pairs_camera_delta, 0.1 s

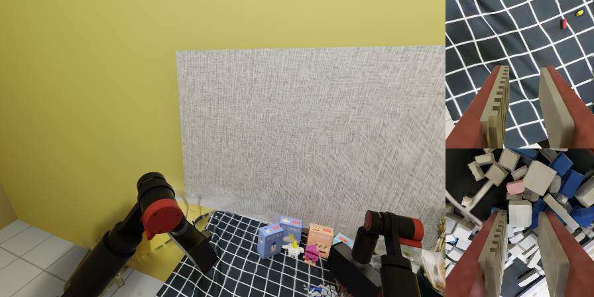R 358 446 617, 0 93 37, 37 35 -86, 17. L -53 294 549, 25 78 58, 68 28 -67, 17. Base. Camera 663, 0 -92 -38

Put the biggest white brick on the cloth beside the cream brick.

R: position x=+0 y=+0 z=-1 rotation rx=+0.0 ry=+0.1 rz=+0.1 grip=+1 | L: rotation rx=+0.1 ry=-0.1 rz=+0.0 grip=-1 | base forward=+0 left=+0 turn_left=+0.0
